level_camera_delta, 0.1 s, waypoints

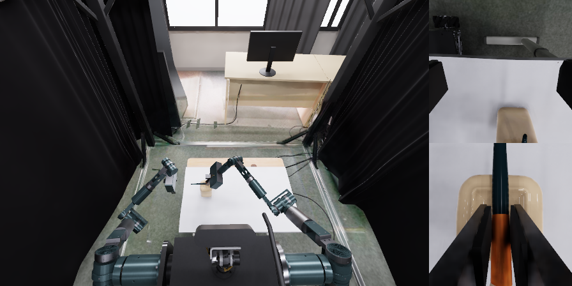R -38 1159 606, -50 87 -2, -2 1 100, 12. L -255 1134 569, 0 100 0, -2 0 100, 80. Camera 1317, 1 77 64, 100 -1 0

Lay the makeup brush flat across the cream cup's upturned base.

R492513501500501500494 L499499501499500499500
